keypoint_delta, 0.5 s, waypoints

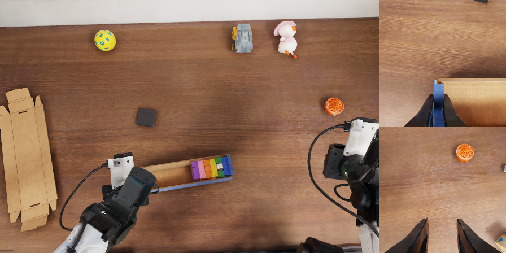R 338 707 221, 8 77 64, 99 0 -13, 29. L -158 838 180, -12 79 60, 99 2 17, 8. Camera 896, 0 93 37, 100 0 0

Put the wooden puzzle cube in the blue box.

R500500500496500501505500500 L501501500530502503475502494
